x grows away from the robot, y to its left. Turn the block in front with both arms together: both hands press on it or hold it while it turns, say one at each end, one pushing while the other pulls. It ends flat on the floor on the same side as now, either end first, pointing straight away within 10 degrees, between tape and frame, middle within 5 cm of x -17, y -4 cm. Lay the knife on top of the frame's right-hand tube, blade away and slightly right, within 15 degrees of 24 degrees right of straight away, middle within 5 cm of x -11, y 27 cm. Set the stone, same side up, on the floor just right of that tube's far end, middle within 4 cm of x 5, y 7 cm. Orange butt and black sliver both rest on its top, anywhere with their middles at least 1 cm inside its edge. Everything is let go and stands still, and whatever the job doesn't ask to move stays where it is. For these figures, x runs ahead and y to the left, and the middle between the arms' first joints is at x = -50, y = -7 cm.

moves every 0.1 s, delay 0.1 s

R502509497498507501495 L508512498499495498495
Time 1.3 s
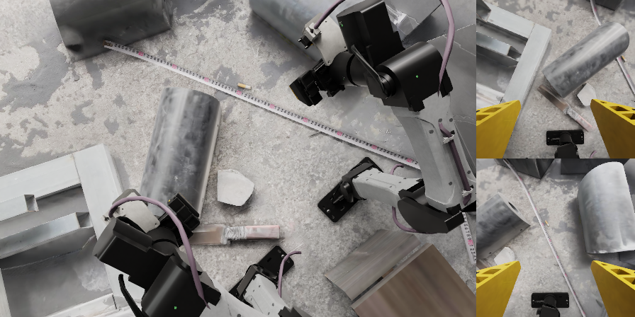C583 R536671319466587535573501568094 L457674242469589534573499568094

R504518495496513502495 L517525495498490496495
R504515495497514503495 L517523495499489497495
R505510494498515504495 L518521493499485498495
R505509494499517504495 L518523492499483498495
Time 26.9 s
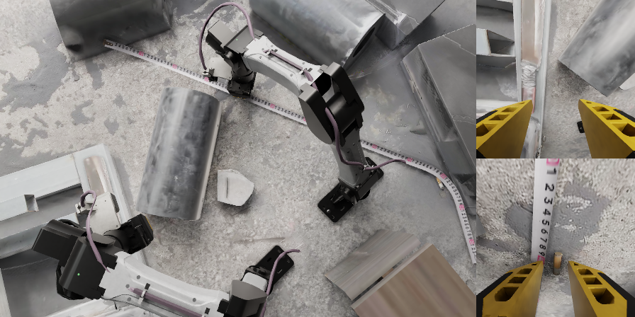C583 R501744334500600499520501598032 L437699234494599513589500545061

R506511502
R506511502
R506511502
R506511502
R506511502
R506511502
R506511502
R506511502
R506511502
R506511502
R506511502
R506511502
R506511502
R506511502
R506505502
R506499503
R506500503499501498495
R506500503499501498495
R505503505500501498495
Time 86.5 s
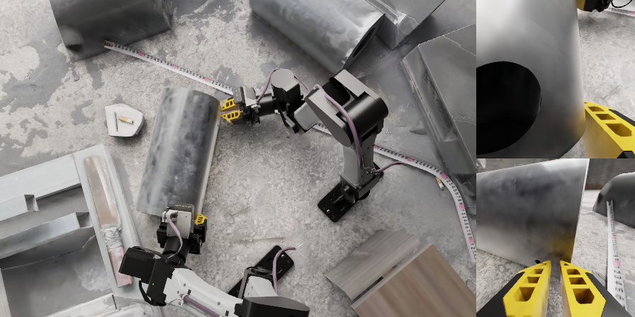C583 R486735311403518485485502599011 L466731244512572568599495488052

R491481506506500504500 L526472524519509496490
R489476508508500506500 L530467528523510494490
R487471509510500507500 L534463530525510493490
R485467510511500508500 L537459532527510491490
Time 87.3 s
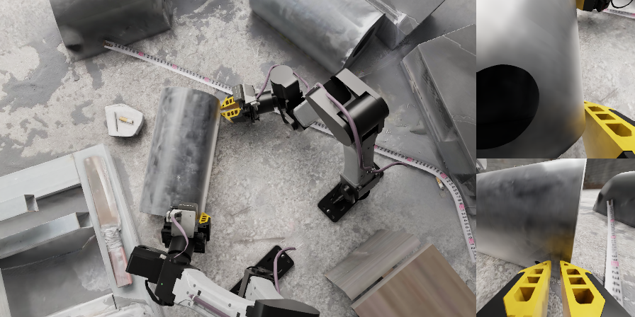C583 R486734313403519483484503599010 L470731245509572569600495492052

R483461506515493511500 L542456534529510490490
R482461505514493510500 L541456534529510490490
R481461505514493510500 L541456534529511490490
R481461504514494510500 L541456534529511490490
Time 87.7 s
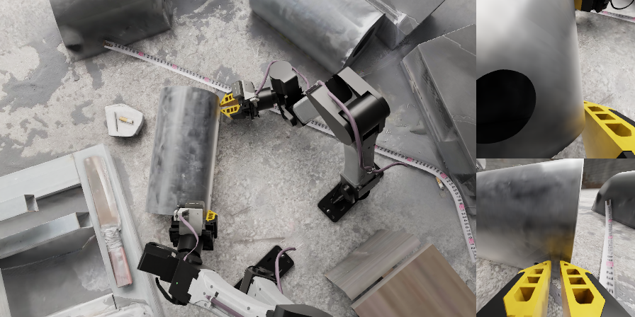C583 R485734315403519483483503599010 L473730246506571570600496496052

R480461505514495510500 L540455534530513491490
R480462505513495510500 L541454534530514491490
R479462506513496510500 L542454534530514490490
R479461506513497510500 L543454533529515490490
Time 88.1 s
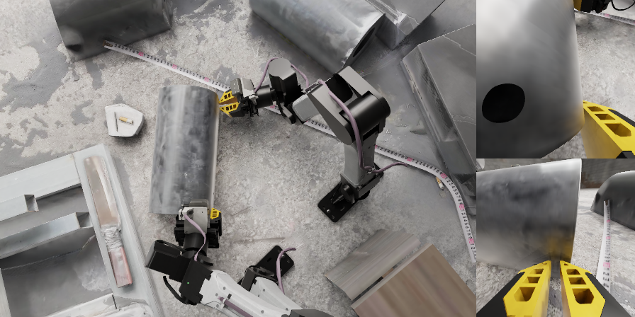C583 R485734317403519484484503599010 L475730247502571571600496500051

R480461501513493511500 L543454533529516490490
R481461496513490511500 L543453533529517490490
R480461496513489511500 L544453533529517490490
R480461495513488511500 L544453534529518490490
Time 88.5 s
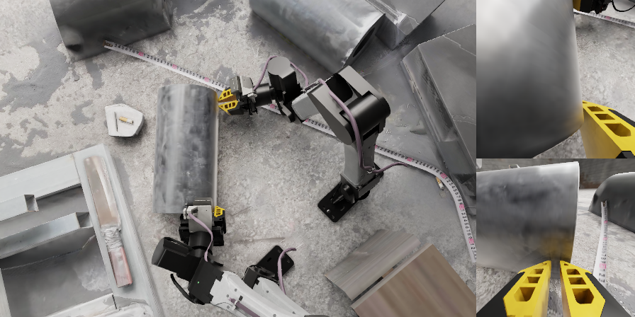C583 R484733318403520484485503599010 L477730248500571571600497504051

R479461494513487512500 L544452534529519490490
R479461493513487512500 L545452533529520490490
R479461492513487512500 L545451534528520490490
R479461491513487512500 L546451534528521490490
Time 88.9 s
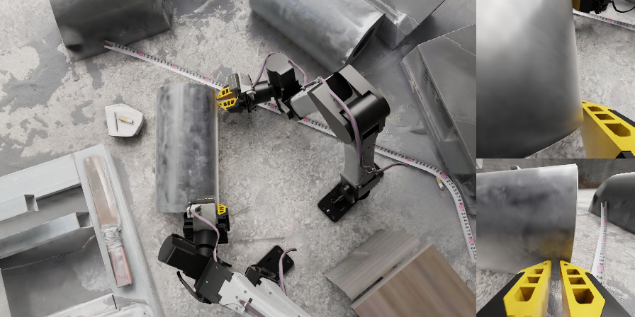C583 R483733319403519483484503599010 L479730249497570571600497507051

R479461491513486512500 L545453532527521491490
R479461490512486512500 L544454531526520491490
R480462489512486512500 L543458529524519491490
R481463488512486511500 L542461527523519491490
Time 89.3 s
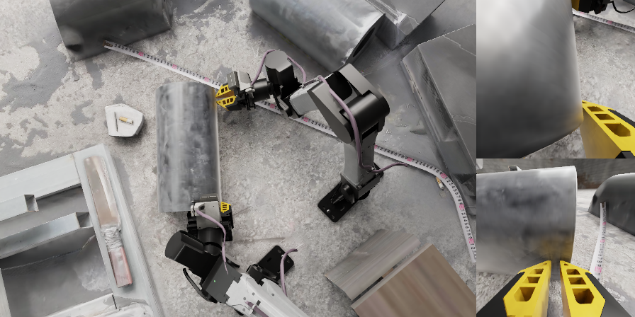C583 R483732320403519483483502599010 L481730250495570571599497510051

R482465487511486511500 L541461526522519491490
R483467487510486510500 L542462525521519491490
R483467486510486510500 L543461526522519492490
R483467486510486511500 L543461526522519492490
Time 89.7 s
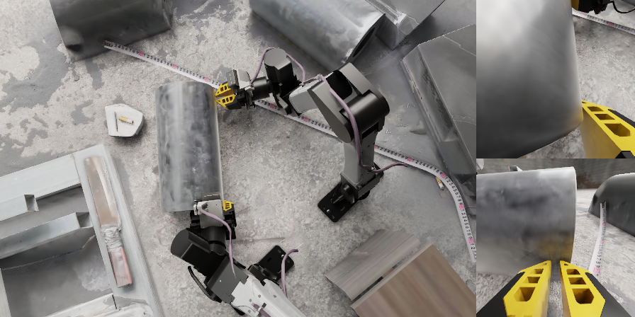C583 R482732321404520482482503598010 L483730251493570571599497512051

R483467485510486511500 L543461525521520491490
R483467484510486511500 L543461525521520491490
R483467484510486510500 L544460526521521491490
R483467484510485510500 L545460526521521491490
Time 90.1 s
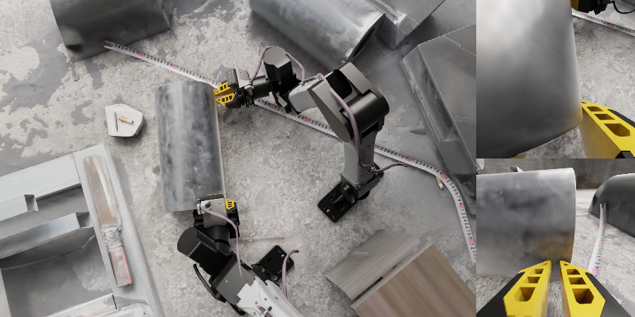C583 R482732322404519482482503598010 L484730252491570571599498515051

R483467483510485511500 L545459526521521491490
R483467482510485511500 L545459525521522491490
R488478485507489508500 L530468520516518496490
R493489488504492505500 L515477515512514500490
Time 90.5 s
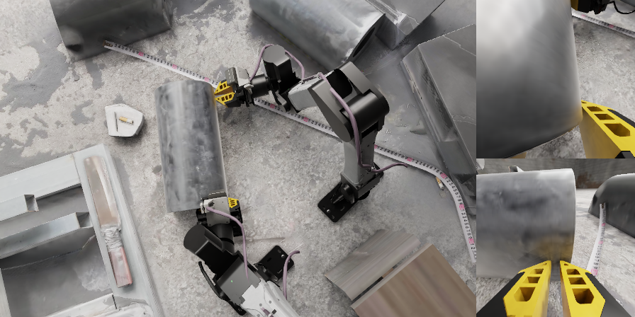C583 R482732322404520481481502598010 L485730252490570571599498517050

R496495489502494504500 L505484510508509503490
R499501491500495502500 L496491505503504505490
R499501490500495502500 L497491506504505505490
R499501490500495501500 L498491506504505505490
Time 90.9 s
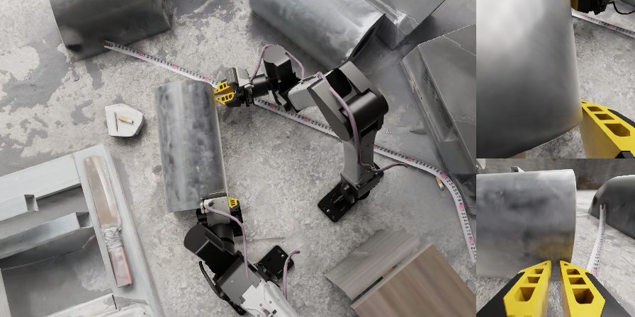C583 R482732322404519481481502598010 L485730252490570571599498517050

R499501490500495501500 L498490506504505505490
R499500490500495501500 L498490507504505505490
R499500490500495501500 L498490507504505505490
R499500491500495501500 L498490507504505506490
R499500490500495501500 L498490507504505506490
R499500490500496501500 L498490506504505505490
R499500490500496501500 L498490506504505505490
R499500490500496501500 L498490507504505505490
R499500490500496501500 L498490507504505505490
R499500490500495501500 L498490507504505506490
R499501490500496501500 L498490507504505506490
R496493493502496502500 L511487510506507500490
R493486495503495503500 L524485514507508495490
R490481492504494505500 L529480517509511493490
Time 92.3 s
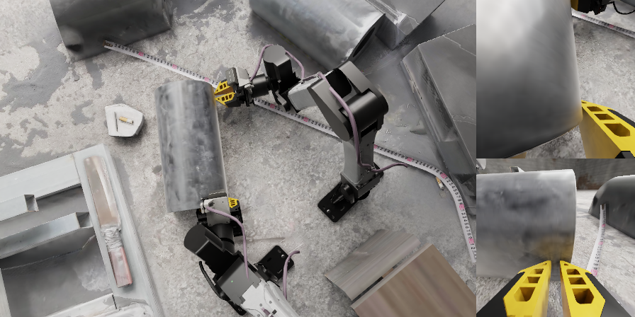C583 R482732322404519480480502598010 L486730252489570571598498517050

R487475490506493506500 L535475519513516491490
R500500500500500500500 L500500500500500500490
L500500500500500500490
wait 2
R495491496502497502500 L510493506504505497490
R491482493504494505500 L518486510508510495490
R488476490506492506500 L526481513511513493490
R485469487508490508500 L533475517514517491490
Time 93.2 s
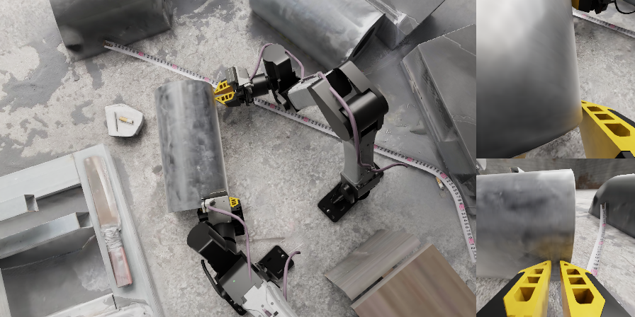C583 R482732322404519480480503598010 L486730252488570570598498518051

R482464485509489509500 L538470518516520490490
R480459483510488511500 L543466520518522488490
R479456480511484512500 L545465521518520489490
R478453477512479514500 L548464523518518489490
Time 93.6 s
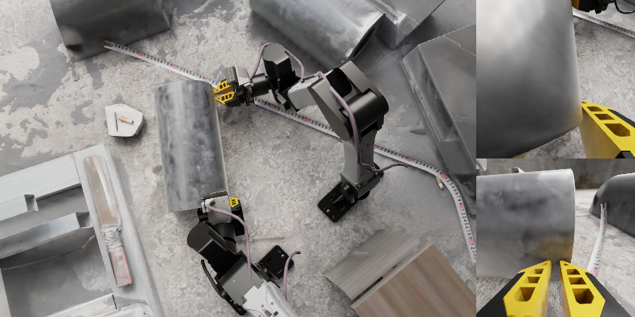C583 R482732322404519480480504598010 L486730252488570570598498519050

R478453476512478514500 L548464523519518490490
R478454476513479515500 L546464523519518490490
R479455475513479515500 L544463523519519491490
R500500500500500500500 L500500500500500500490
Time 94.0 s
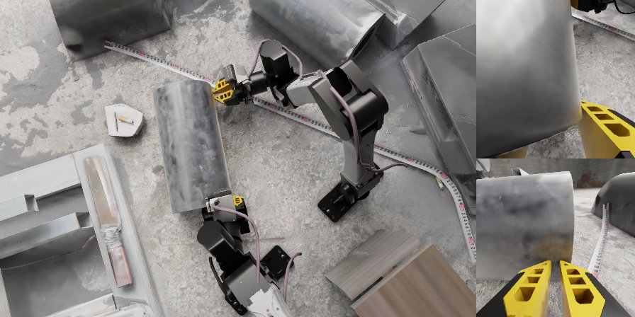C583 R481731323405519477477504597010 L488730253485570570597498522050

L500500500500500500490
R499499498 L497501498
R499499498 L498499499
R499499498
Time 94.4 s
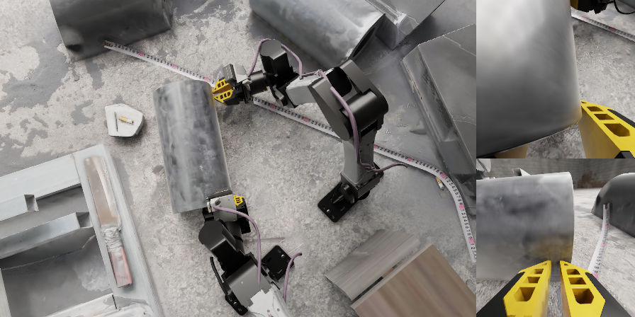C583 R481731323405519476477505597010 L489730253486569571598498522050

R499499498
R499499498
R499499498
R499499498
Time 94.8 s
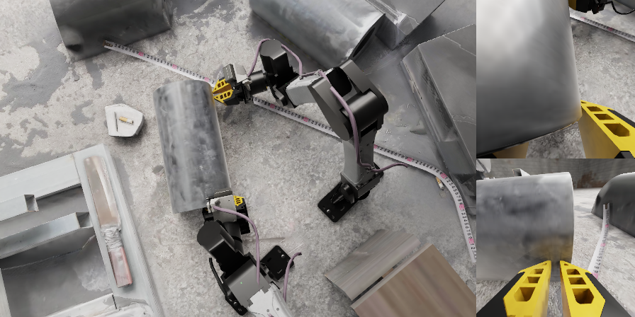C583 R481731323405519476477505597010 L489730253486569571598498521050

R497496496502498501500 L507493504504505498490
R495493494503497502500 L516486509507510495490
R493491493503496503500 L523479512510514494490
R492489491504495504500 L531474516513518492490
R491487490504494504500 L536470517515521490490
R489485488504494504500 L540466518516523488490
R489484487505491506500 L542464519517521489490
R489482485506488507500 L544463521518520490490
R489482486506488507500 L545462521518519490490
R489482486505488507500 L545462521518519491490
R489483486505488507500 L544462522518520491490
R489483486505488506500 L543461522518520492490
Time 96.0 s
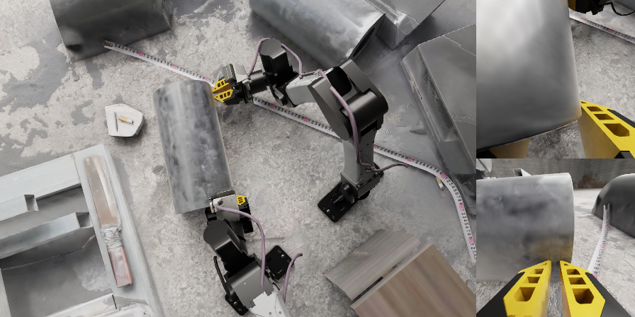C583 R481731323405519476476504597010 L491730254484569571597498523050

R488483487505489506500 L543460522518520492490
R488483487505489506500 L543460523518520493490
R488483488505490506500 L543459523518520493490
R488484488505490506500 L542458524518521493490
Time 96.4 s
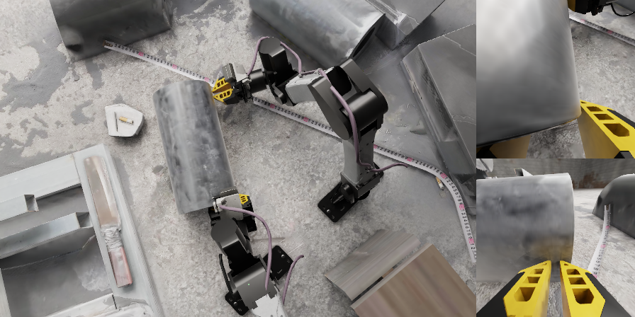C583 R481731323405519475475503597010 L492730254482568571597498526050

R488484488505491506500 L542458524518521493490
R488484489504492506500 L542458524517521493490
R488484488504491506500 L542457524517521492490
R500500500500500500500 L500500500500500500490
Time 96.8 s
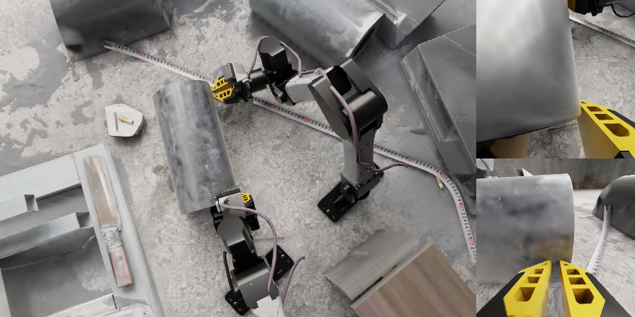C583 R481731324405519475475503597010 L493730254481568571596498527050

L500500500500500500490
L497499498
L498498499
L499498499
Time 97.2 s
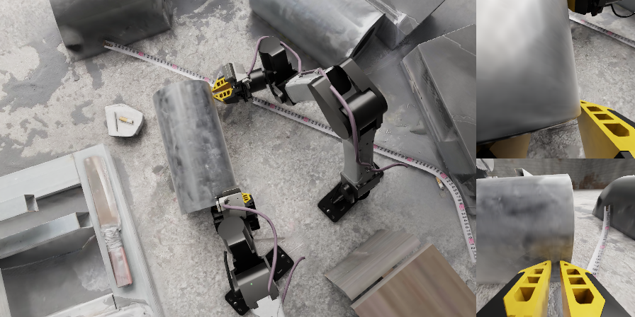C583 R481731324405519475475503597010 L493730254482568571596498526049

L499498499
L499498500
L499499499
R496493495501497502500 L507491504504505498490
R493487492503495504500 L516483509507510496490
R490482488504493505500 L524478512510514494490
R488477485505491506500 L531471515512518492490
R486473483505490507500 L536466517514521490490
R484469481506488508500 L541461518516524489490
R484466478507485510500 L542459520516521489490
R483463475507481512500 L543456523517518489490
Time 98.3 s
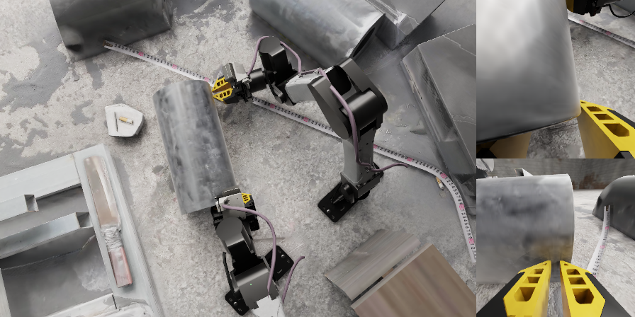C583 R481731324405519474474503597010 L493730254482568571596498526050

R483464476507481511500 L544456524517517490490
R482464476507481511500 L544456524517517490490
R483465476507482512500 L543456524517517490490
R483465476507483512500 L543456525517517490490
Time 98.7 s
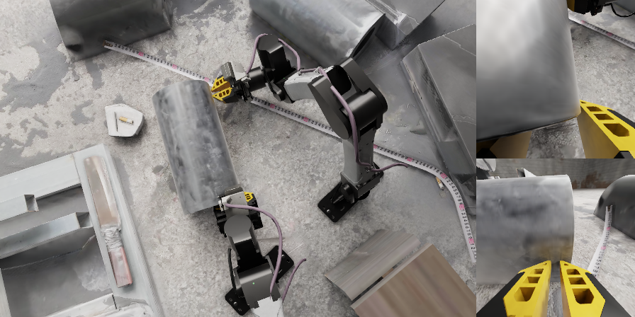C583 R480731324406519473473503596010 L495730255479568570595498530049

R500500500500500500500 L500500500500500500490
L500500500500500500490
R503498495
R503498495 L502497502
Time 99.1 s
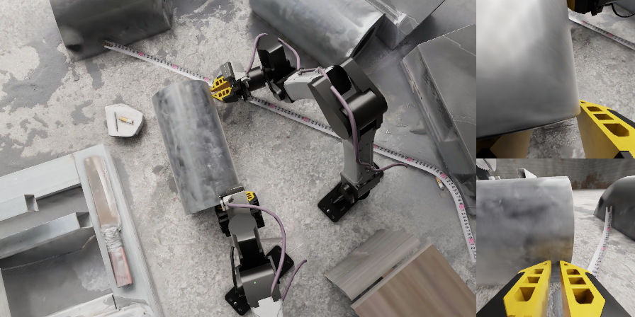C583 R480730324406519473472502596010 L495730255478568570595498531049

R499492491501497502500 L511489507505507497490
R496486487502494504500 L520482512508512495490
R494481483503492505500 L528475515510516493490
R491476480504490507500 L535469518512520491490
R490473477505489508500 L540464519514522489490
R488469474505487508500 L545459521516525488490
R487467472505485510500 L546456524516523488490
R486464470506482511500 L547453526517520488490
R486465470505482511500 L548453526517520488490
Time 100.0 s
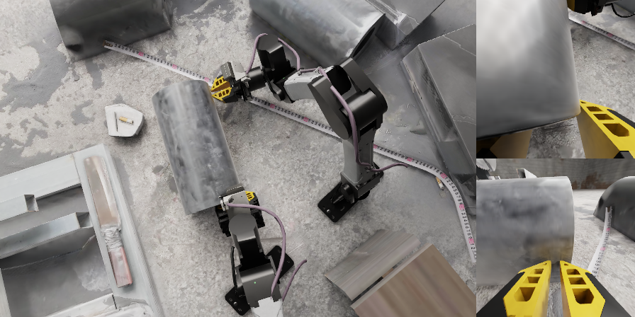C583 R480730324406519473473502596010 L496730255478568570595498532049

R486465471505482511500 L546453526517519489490
R486465471505482510500 L545453527517519489490
R486466471505483510500 L545452527517519489490
R485466472505483511500 L544452528517519490490
